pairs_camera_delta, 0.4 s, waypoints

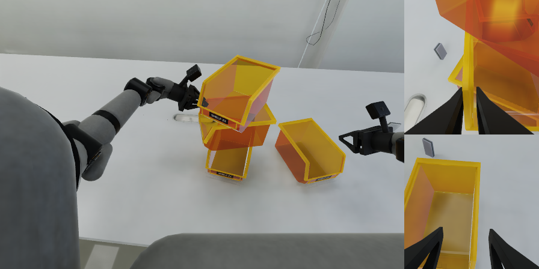R 476 7 646, -20 -12 97, 97 -19 18, 50. L 9 -112 711, 86 25 45, 15 72 -68, 13. Base. Camera 671, 0 -70 -72

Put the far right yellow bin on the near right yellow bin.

R: position x=+5 y=+10 z=+4 rotation rx=-0.5 ry=+0.4 rz=+1.0 grip=+1 | L: position x=-3 y=+1 z=+0 rotation rx=-0.7 ry=-0.2 rz=+0.1 grip=-13 | base forward=+0 left=+0 turn_left=+0.0
